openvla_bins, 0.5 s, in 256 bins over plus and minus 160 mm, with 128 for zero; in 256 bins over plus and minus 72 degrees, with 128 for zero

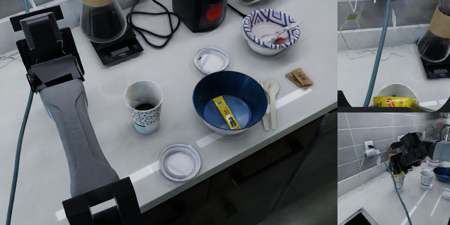R -245 -88 873, -32 -29 90, 92 -32 22, 56. Camera 813, 0 -58 -82

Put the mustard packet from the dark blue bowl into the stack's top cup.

126 129 128 128 128 128 196
